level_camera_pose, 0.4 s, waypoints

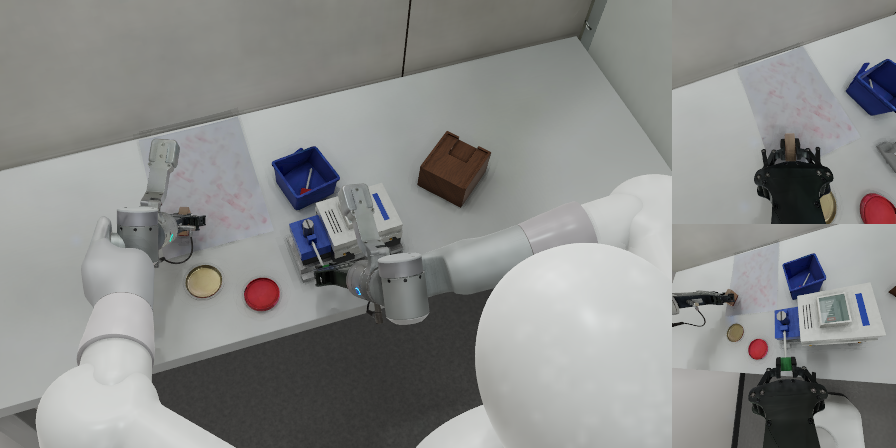R -16 1017 555, -41 75 52, 90 24 35, 19. L -285 1069 691, 4 77 64, 100 0 -5, 18. Camera 1119, 0 84 54, 100 0 0
R496754389459575552590524535019 L429767423504577564600500495018

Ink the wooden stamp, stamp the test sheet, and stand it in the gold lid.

R495754391459575553590524535000 L429767423504577564600500495000
